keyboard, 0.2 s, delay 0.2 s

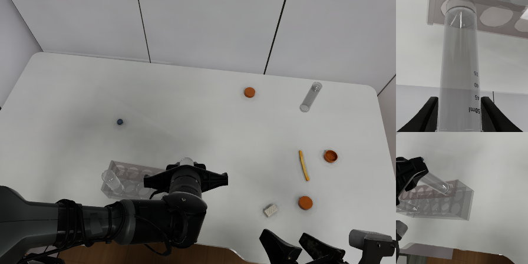R 156 516 81, -44 54 72, 80 60 5, 100. L -24 587 242, -1 74 67, -100 0 -2, 29. Camera 749, 0 87 50, 100 0 0

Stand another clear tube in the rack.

L> f12 w1 x10
